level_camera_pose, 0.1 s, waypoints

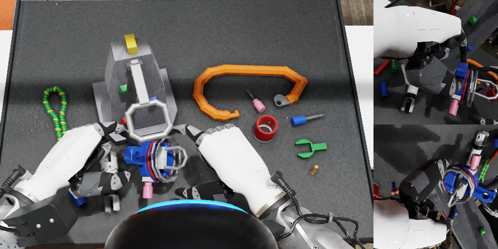R 6 756 287, -79 58 19, -17 -51 84, 83, tips 6 49 185, -4 151 180, -14 82 116, -32 84 115, -51 89 116. L -55 731 283, 90 41 14, 4 25 -97, 26, tips -3 -80 182, -12 -123 179, -21 -81 116, -38 -83 114, -56 -87 113. Camera 861, 3 91 42, 100 -3 0
R501689322421558519483449584083t500500500i500500500m500500500r500500500l500500500 L486683321590541514504525403026t500500500i500500500m500500500r500500500l500500500

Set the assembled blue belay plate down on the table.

R503686322425562522485452587080t500501500 L486683321590540514504525403000t500501500i500501500
